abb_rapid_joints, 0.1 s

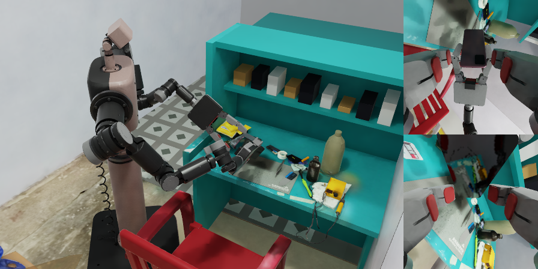R joints -59 98 -107 70 49 -55 65, 628 -46 133, 45 78 -42, 60 8 79, 64. L joints -97 -115 152 -101 29 74 -138, 554 -20 185, 69 -48 -55, 65 6 76, 106. Camera 173 -1554 1294, 11 82 -56, 99 -14 0
T_ROB_R: MoveAbsJ [-59.1,98.0,-106.5,70.2,48.7,-54.6,65.3], vmax, fine, tool0;
T_ROB_R: g_MoveTo 63.9;
T_ROB_L: MoveAbsJ [-97.0,-115.2,152.3,-101.4,29.0,74.0,-138.5], vmax, fine, tool0;
T_ROB_L: g_MoveTo 105.8;

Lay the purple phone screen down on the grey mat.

T_ROB_R: MoveAbsJ [-58.9,97.9,-106.5,70.2,48.7,-54.6,65.4], vmax, fine, tool0;
T_ROB_R: g_MoveTo 14.3;
T_ROB_L: MoveAbsJ [-98.7,-115.0,152.7,-100.6,28.8,74.7,-140.3], vmax, fine, tool0;
T_ROB_L: g_MoveTo 106.0;
